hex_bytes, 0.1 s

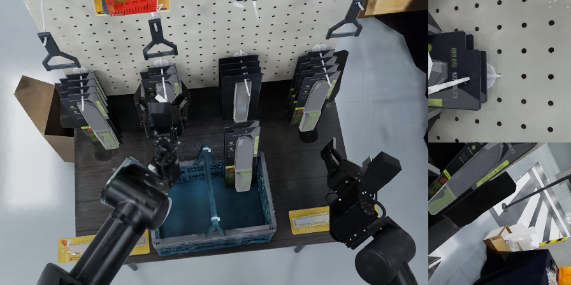R 301 1119 404, 16 46 87, 88 33 -34, 90. L -118 1072 540, -10 16 98, 99 -2 10, 78. Camera 1412, 0 94 35, 100 0 0

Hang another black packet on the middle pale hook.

80080080080080080025A8018008048008008005F2
